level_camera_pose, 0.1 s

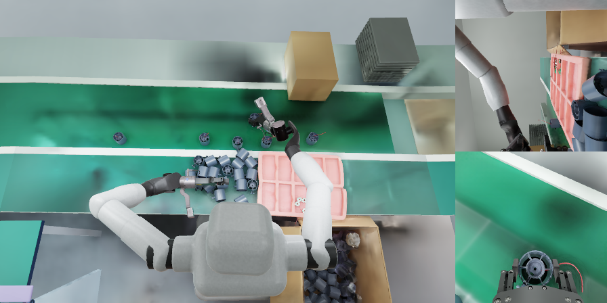R 141 1292 636, -37 69 62, 86 1 51, 53. L -15 1174 259, 100 0 1, 0 100 0, 34. Camera 1347, -1 95 32, 100 1 0
R535823409463569562586501551053 L496794315600500501500600500034

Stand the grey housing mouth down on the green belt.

R535824408463570561586501551012 L496794315600500501500600500036
